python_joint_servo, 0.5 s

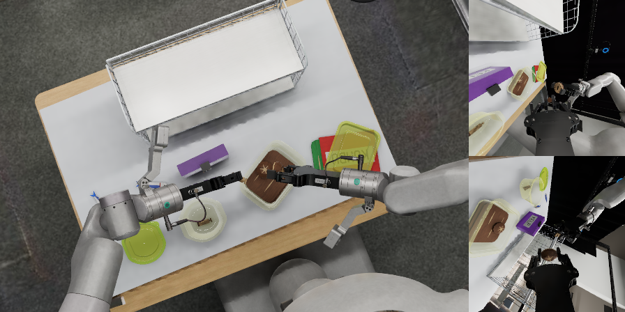R joints 55 58 -118 -116 -58 23 -11, 301 -22 205, 49 79 -37, -10 48 87, 40. L joints -35 54 68 -89 -110 50 -18, 328 67 209, -5 -90 -44, -9 -44 90, 10. Camera 285 88 1378, 7 -3 -100, -38 -92 0
right.servo_j([0.961, 1.011, -2.067, -2.019, -1.005, 0.399, -0.187])
right.gripper.move(0.040)
left.servo_j([-0.615, 0.936, 1.182, -1.546, -1.923, 0.870, -0.318])
left.gripper.move(0.010)

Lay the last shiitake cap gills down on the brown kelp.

right.servo_j([1.120, 0.968, -2.045, -2.050, -1.050, 0.117, 0.192])
right.gripper.move(0.000)
left.servo_j([-0.667, 1.027, 1.212, -1.754, -2.051, 0.862, 0.173])
left.gripper.move(0.000)
